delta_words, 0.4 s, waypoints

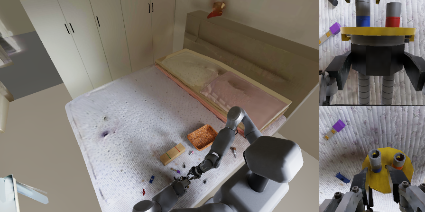R 229 1348 496, -45 89 -5, 51 22 -83, 28. L 182 1383 455, 26 89 39, 52 22 -83, 64. Camera 1495, 0 73 69, 100 0 0

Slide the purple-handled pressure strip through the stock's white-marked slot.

R right 4 down 1 away 17 tipnear 5 cw 9 tipleft 3 open 7 L left 26 up 11 away 1 tipnear 6 ccw 9 tipright 2 close 20
